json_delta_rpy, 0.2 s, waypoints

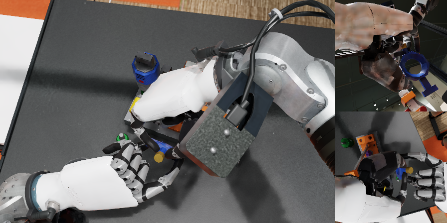R 265 0 234, -43 2 -90, 32 94 -13, 10, tips 10 91 180, 0 116 179, -11 82 116, -28 85 117, -46 87 119. L 275 3 204, 73 -66 -17, 46 66 -59, 65, tips 6 -62 187, -4 -145 182, -16 -84 118, -33 -83 117, -51 -87 118. Camera 93 -33 765, 40 6 -91, 14 -99 0

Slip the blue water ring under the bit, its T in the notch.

{"right": {"position": {"x": 0.1, "y": 0.0, "z": -0.1}, "rotation": {"roll": 0.0, "pitch": 0.0, "yaw": -0.1}, "grip": 0.00, "thumb": {"thumb_x": 0.0, "thumb_y": -0.3, "thumb_z": 0.1}, "index": {"index_x": 0.0, "index_y": 0.2, "index_z": 0.1}}, "left": {"position": {"x": 3.2, "y": -2.0, "z": 0.1}, "rotation": {"roll": 0.1, "pitch": -0.3, "yaw": 0.1}, "grip": 0.74, "index": {"index_x": 0.0, "index_y": 0.8, "index_z": 0.0}, "middle": {"middle_x": 0.0, "middle_y": 0.0, "middle_z": -0.2}}}
